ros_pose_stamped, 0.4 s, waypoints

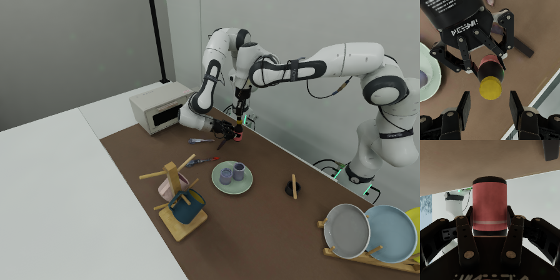R 328 -146 107, -74 54 -41, -59 -81 1, 50. L 327 -146 221, 0 1 -100, -87 -50 -1, 49. Camera 993 370 787, -49 -56 -66, -75 66 0
right_pose: {position: {x: 0.3279, y: -0.1463, z: 0.1065}, orientation: {x: -0.797, y: 0.263, z: 0.519, w: 0.166}}
right_gripper: {position: 0.0497}
left_pose: {position: {x: 0.3273, y: -0.1457, z: 0.2209}, orientation: {x: -0.865, y: 0.502, z: 0.002, w: 0.007}}
left_gripper: {position: 0.0491}

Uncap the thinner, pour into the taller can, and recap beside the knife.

right_pose: {position: {x: 0.3281, y: -0.1465, z: 0.1065}, orientation: {x: -0.797, y: 0.262, z: 0.518, w: 0.165}}
right_gripper: {position: 0.0098}
left_pose: {position: {x: 0.3264, y: -0.1446, z: 0.1877}, orientation: {x: -0.865, y: 0.502, z: 0.002, w: -0.003}}
left_gripper: {position: 0.0496}
